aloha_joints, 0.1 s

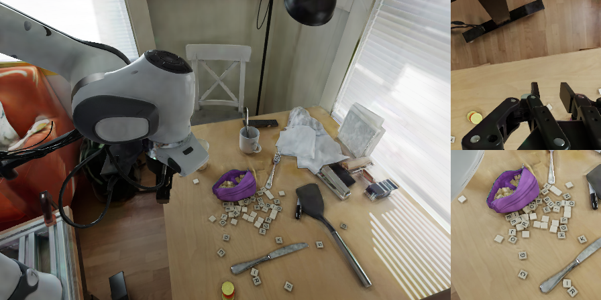R joints -5 -16 4 -150 8 124 18, 370 16 244, -15 10 -98, 40 91 3, 33. Camera 325 -344 723, 37 61 -70, 86 -51 1
[-0.087, -0.279, 0.075, -2.615, 0.140, 2.166, 0.320, 0.37]

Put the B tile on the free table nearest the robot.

[-0.135, -0.172, 0.044, -2.550, 0.103, 2.224, 0.321, 0.37]
